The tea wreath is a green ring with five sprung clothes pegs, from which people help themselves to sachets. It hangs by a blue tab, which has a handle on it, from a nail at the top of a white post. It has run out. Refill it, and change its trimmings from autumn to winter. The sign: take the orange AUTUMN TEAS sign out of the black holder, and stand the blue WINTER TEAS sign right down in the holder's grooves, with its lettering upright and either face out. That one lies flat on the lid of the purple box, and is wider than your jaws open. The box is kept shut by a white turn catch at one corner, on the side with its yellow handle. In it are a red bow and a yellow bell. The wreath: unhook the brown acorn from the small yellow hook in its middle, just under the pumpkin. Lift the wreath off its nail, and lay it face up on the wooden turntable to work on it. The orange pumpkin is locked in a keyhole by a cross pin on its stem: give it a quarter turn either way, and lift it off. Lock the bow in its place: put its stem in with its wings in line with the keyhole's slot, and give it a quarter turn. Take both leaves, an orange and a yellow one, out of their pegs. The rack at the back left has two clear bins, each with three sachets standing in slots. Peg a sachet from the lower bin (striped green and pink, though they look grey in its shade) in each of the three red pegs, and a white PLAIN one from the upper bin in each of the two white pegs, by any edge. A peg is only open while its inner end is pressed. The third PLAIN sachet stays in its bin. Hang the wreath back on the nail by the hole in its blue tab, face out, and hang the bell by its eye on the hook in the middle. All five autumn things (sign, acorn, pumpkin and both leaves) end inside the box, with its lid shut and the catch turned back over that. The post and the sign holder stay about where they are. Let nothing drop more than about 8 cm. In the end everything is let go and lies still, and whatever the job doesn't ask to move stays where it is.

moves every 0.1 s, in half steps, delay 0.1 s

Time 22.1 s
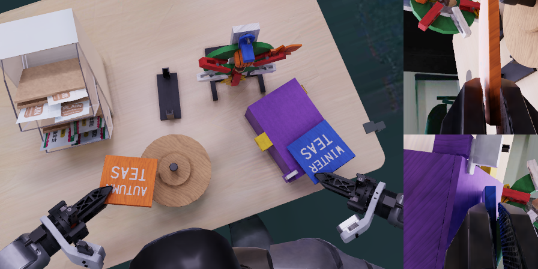C579 R557718275412528538473404508005e581672226 L465699268571532563491592463005e427672195

L486492492512504514496
L487494490510504513496
L486496489509504515496
L486498492509502515496
L486496492510502513496
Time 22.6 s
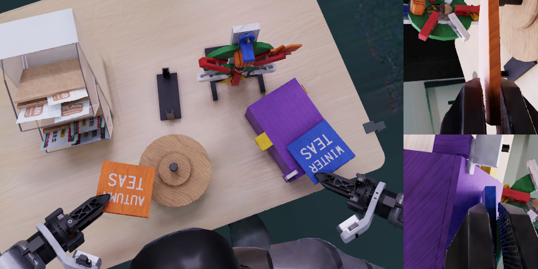C579 R557718275412528538473404508005e581672226 L464698265571535562480593471005e428672193

L486498492509502512496
L488496493505502509496
L490498497504500505496
L489498501
L490498503
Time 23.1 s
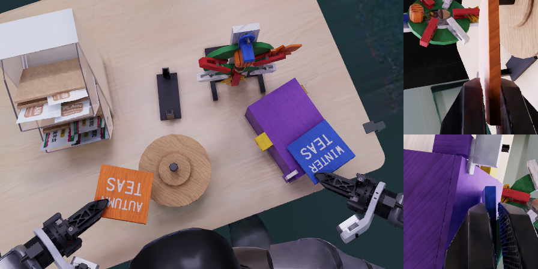C579 R557718275412528538473404508005e581672226 L464698263571536561473593476005e429673192

L489498504
L490498503
L490498503
L490498503
L490498503
L490498503
L490498503
L490498503
L493498502
L496498502
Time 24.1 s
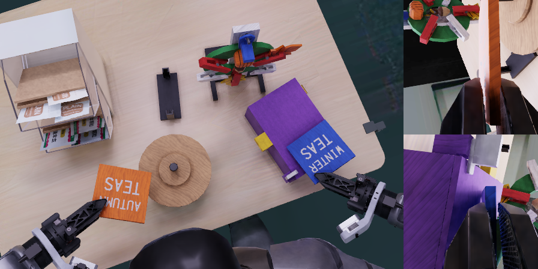C579 R557718275412528538473404508005e581672226 L463698263570536562473593476005e429673191

hold
hold
R491472508496502505496
R482442517494504511496
R462430533492508524496
R443430547492510537496
